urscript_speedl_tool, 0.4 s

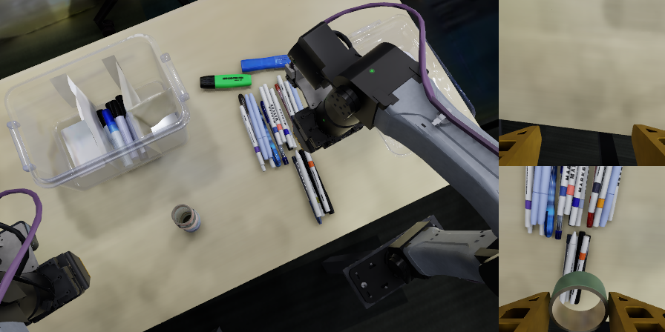R 116 677 228, -10 99 8, 87 5 49, 35. L -295 661 -23, -11 99 9, 84 5 53, 58. Camera 830, 0 97 24, 100 0 0

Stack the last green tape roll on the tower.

speedl(in_tool([-0.032, -0.255, -0.022, -0.02, -0.01, -0.07]), a=5) # right
rq_move(255) # right
speedl(in_tool([-0.002, -0.007, -0.001, 0.01, 0.00, -0.03]), a=5) # left
rq_move(92) # left
